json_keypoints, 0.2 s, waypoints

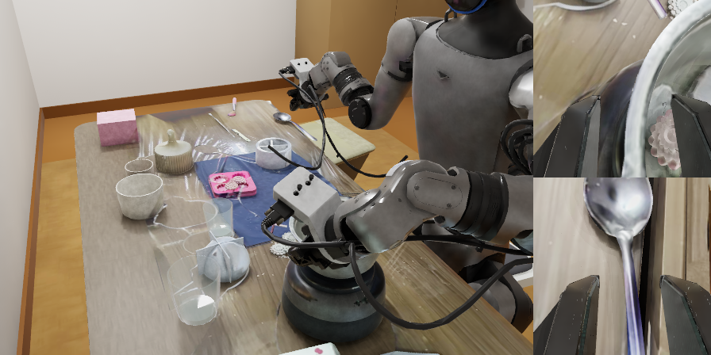R 54 -508 64, 6 -72 -69, -99 -10 2, 24. L 316 95 127, 13 -72 -68, -89 -39 24, 29. Camera 528 528 505, -31 -81 -50, -94 35 0
{"right": {"points": [46.6, -420.7, 146.8, 75.8, -505.5, 64.1, 32.1, -509.9, 64.8]}, "left": {"points": [300.8, 181.5, 208.8, 294.4, 85.9, 132.6, 337.5, 104.7, 120.8]}}

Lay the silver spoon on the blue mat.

{"right": {"points": [46.9, -438.3, 121.0, 75.6, -523.6, 38.9, 34.1, -527.3, 38.8]}, "left": {"points": [301.6, 186.6, 209.4, 297.0, 91.2, 132.4, 342.1, 113.0, 120.0]}}
